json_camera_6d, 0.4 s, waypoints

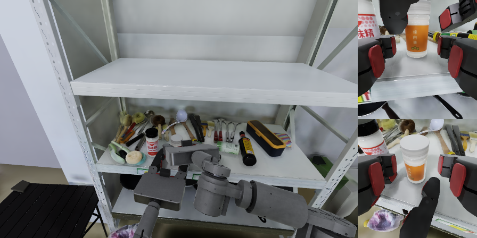R -1 136 844, -20 4 98, 98 -6 20, 106. L -20 180 855, 22 -40 89, 97 17 -17, 106. Base. Camera 623, 1 -87 -50
{"right": {"position": [-0.001, 0.136, 0.844], "rotation": [-0.067, -0.997, 0.025, 0.977, -0.060, 0.204], "gripper": 0.106}, "left": {"position": [-0.020, 0.180, 0.855], "rotation": [0.079, -0.899, -0.430, 0.972, 0.166, -0.167], "gripper": 0.106}, "base": [0.000, 0.000, 0.000]}

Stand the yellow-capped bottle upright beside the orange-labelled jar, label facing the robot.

{"right": {"position": [0.006, 0.147, 0.820], "rotation": [-0.084, -0.996, 0.042, 0.971, -0.072, 0.227], "gripper": 0.106}, "left": {"position": [-0.026, 0.190, 0.833], "rotation": [0.078, -0.901, -0.427, 0.972, 0.164, -0.168], "gripper": 0.106}, "base": [0.000, 0.000, 0.000]}
